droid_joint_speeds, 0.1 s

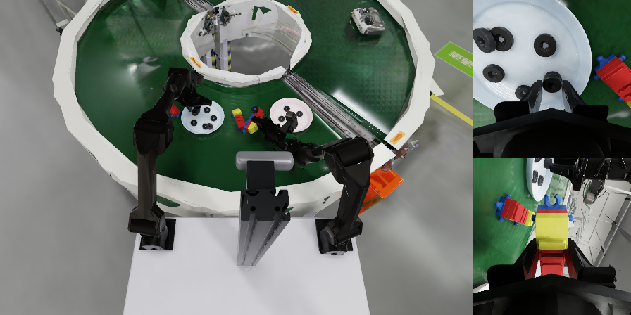R joints 24 113 -40 -22 -56 86, 404 -34 105, 72 66 -20, -2 32 95, 31. L joints -10 135 -116 -1 67 2, 508 214 29, 18 -3 -98, 17 99 0, 27. Camera -191 30 936, 47 0 -88, 3 -100 1

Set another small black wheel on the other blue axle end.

[0.00, 0.00, 0.00, 0.00, 0.00, 0.00, 0.83, -0.03, -0.30, 0.10, -0.04, 0.04, 0.05, 0.82]
